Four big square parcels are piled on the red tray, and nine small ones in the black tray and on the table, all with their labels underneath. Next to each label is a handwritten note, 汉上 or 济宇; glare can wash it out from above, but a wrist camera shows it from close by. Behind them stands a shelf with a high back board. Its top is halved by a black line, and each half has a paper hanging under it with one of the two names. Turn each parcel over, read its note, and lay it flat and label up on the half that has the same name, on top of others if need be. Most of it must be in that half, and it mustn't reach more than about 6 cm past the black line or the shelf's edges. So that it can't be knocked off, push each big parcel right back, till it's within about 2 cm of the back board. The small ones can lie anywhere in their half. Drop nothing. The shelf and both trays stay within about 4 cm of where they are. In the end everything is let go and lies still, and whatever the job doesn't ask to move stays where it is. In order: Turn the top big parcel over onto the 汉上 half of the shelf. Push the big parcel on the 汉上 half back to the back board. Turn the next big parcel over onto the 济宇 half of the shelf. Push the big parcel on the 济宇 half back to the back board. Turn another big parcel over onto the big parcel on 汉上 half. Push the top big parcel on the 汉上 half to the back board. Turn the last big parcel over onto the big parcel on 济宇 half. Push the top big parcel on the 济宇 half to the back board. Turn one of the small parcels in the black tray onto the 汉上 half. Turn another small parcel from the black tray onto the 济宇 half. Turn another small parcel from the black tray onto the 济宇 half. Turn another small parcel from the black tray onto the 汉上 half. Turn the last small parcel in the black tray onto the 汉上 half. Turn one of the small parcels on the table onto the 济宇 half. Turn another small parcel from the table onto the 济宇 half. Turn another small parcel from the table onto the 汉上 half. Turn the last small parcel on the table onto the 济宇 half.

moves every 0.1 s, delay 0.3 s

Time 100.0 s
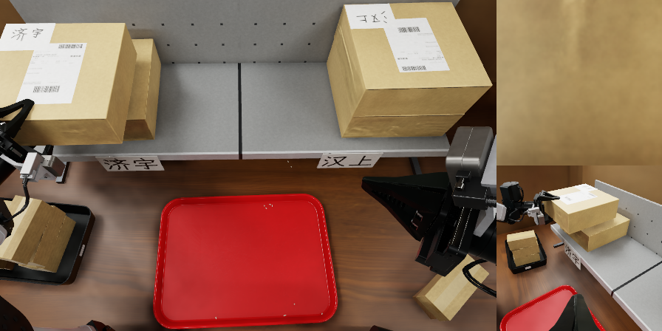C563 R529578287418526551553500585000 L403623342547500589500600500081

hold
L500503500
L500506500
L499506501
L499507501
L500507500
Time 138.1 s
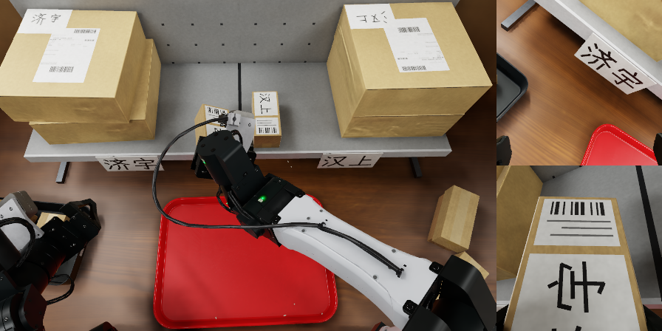C563 R481641337472552581592538507060 L415642298491567574580461545093

R509504529505505485490 L413515487468538514500
R505504531503503493490 L416513487474543509500
R506505535503503497490 L418513487478545506500
R505504530502503498490 L436512489484540504500
R502503523 L452511491489534502500
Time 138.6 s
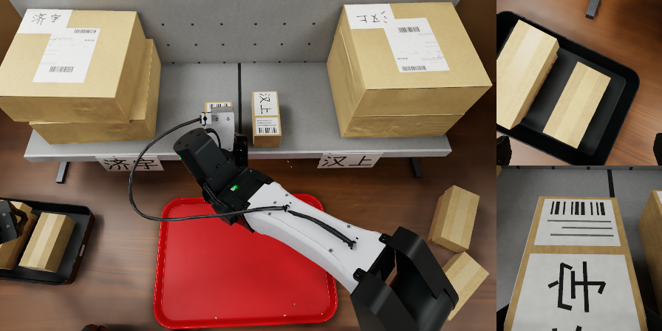C563 R484646345494551586600502506060 L378647295491591541595495530093

R499500513 L476508492494523502500
R499498508 L487507494497514502500
R500497505 L497507493497508500500
R500498505 L498507494497504499500
R500498505 L499508494497502498500
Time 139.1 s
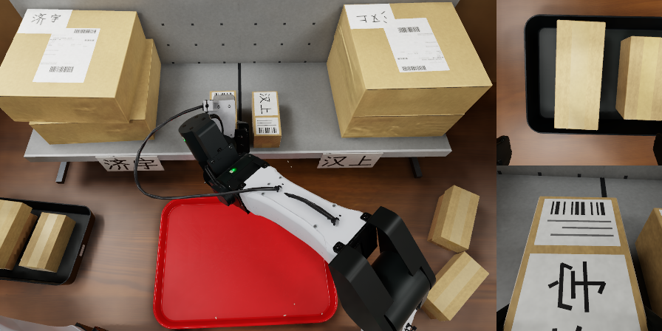C563 R485649354498550587600498503060 L357649294502596527600500492093

R500498504 L499509493497501498500
R500500502 L499508494497501498500
R500500501 L499505496
L500503498
hold
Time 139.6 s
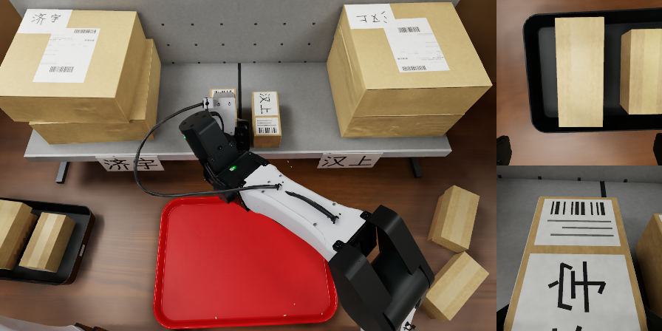C563 R485648355498550587600499503060 L356650293503596526599501487093

hold
hold
R500504500 L500508506
R500507500 L501518512
R501515499 L503539524
R502523498 L509558532499499497500
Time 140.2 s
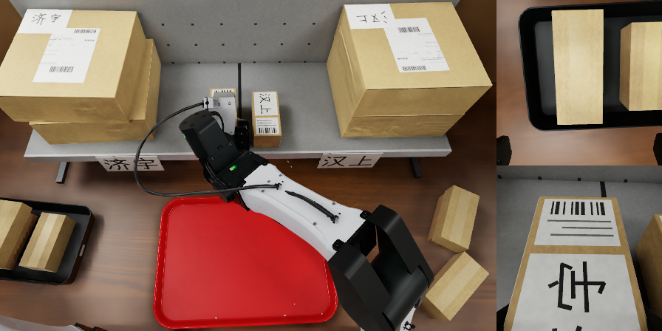C563 R485648355498549587600499503060 L356651292504597525599499486093

R504526496498500498490 L515568536498499494500
R506529494496500496490 L517568533497498494500
R507525493496500496490 L515558523497497495500
R506520493496500497490 L514551516497497495500
R506517493496500497490 L513536509498497496500
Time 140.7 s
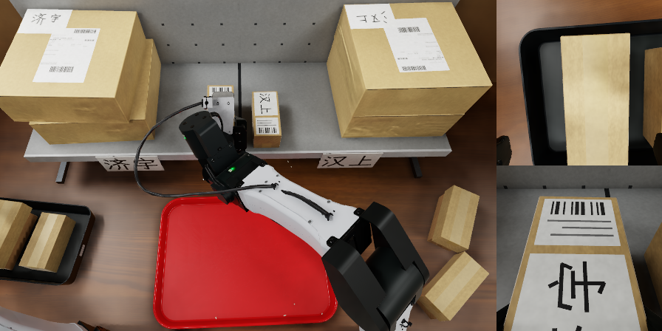C563 R483649357496546589600502503060 L354667303501596527599504485093

R506517494496500497490 L512527506498498496500
R506512487497500497518 L512516504498498497500
R506504481497500497518 L511512503499499498500
R505486470498500499516 L511510502
R504467461 L511509502499499497500
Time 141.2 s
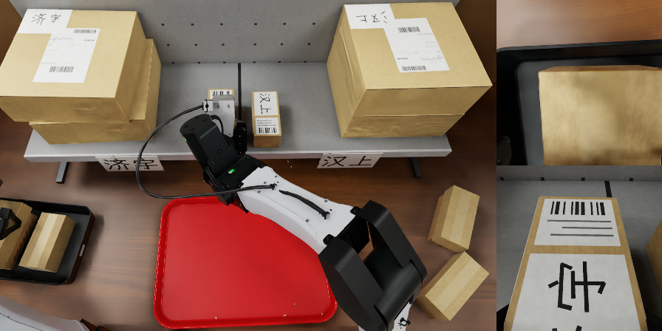C563 R484652356497548588600501503061 L355681308502597526599501487093

R501455460504501503500 L510508502
R501456464505502503500 L510507503
R505473477503503501500 L509507502499500498460
R506487486502503500500 L506504502499500499460
R506494492 L502502501500500499460
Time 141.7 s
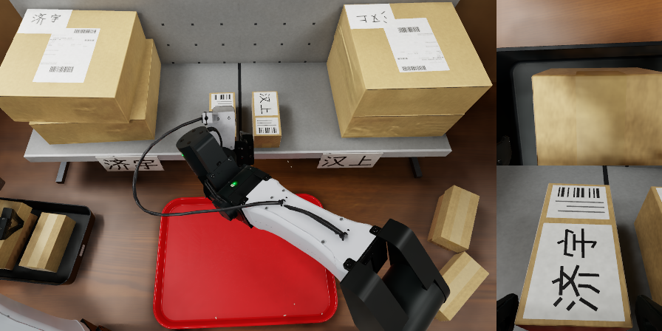C563 R485647346496551586600499505077 L356683308503597525599501487093

R505495492 L501502500500500500460
R504494492 L501502500500500500460
R504493493 L502502500500500500460
R503493494 L502502500
R502494497 L502502500
